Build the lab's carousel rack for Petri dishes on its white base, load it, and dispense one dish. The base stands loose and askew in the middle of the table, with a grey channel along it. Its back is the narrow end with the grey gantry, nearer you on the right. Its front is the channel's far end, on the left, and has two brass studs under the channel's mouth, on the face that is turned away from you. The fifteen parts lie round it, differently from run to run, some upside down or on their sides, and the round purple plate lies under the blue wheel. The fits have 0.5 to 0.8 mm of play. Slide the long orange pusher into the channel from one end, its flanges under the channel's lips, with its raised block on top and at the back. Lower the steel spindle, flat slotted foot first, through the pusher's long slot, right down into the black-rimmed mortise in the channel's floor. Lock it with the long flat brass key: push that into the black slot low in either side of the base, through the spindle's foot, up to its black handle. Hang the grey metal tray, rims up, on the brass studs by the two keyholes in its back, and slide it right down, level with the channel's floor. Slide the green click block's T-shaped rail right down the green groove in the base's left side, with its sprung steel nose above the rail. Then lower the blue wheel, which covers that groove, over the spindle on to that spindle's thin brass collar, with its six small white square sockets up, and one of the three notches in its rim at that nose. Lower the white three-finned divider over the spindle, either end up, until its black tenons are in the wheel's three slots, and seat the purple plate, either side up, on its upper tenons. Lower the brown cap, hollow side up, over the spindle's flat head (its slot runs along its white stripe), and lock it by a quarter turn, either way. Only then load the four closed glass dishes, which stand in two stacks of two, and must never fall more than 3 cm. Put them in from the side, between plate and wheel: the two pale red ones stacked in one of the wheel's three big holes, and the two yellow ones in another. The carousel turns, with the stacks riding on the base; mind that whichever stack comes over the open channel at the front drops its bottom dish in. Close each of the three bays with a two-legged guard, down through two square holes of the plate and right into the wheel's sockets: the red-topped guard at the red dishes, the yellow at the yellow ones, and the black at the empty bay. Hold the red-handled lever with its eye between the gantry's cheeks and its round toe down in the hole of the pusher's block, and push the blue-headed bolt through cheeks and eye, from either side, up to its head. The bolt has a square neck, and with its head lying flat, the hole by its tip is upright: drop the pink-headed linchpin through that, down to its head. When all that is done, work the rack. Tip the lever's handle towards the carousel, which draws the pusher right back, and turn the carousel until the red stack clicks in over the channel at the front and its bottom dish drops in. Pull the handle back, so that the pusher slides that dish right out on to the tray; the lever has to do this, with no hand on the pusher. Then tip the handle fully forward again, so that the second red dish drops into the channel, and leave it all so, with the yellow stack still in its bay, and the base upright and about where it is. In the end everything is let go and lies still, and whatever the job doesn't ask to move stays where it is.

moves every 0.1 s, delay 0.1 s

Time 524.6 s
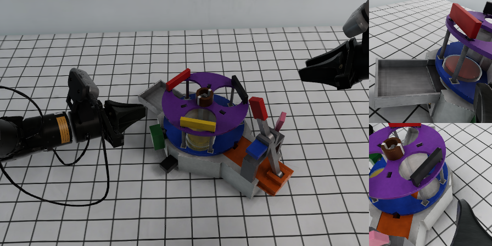C550 R548596362424553536553520582031 L475614355584522549553481418004

L527450474514490498517
L540453476513487497513
L543471475505488495519
L539485474500490495513
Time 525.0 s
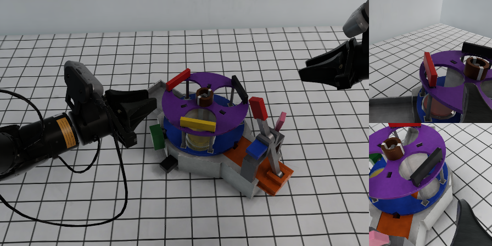C550 R548596362424553536553520582031 L486597348578511561562490422025

L534494474496492494507
L532496470494494492509
L531497467492496490508
L528497467492497489505
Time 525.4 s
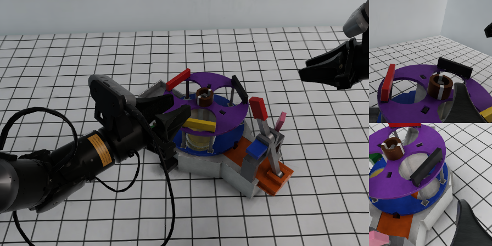C550 R548596362424553536553520582031 L497595339574507567567479429039

L527498466491496487500
L525498466491496486500
L519496472493496488500
L518495484495497490500
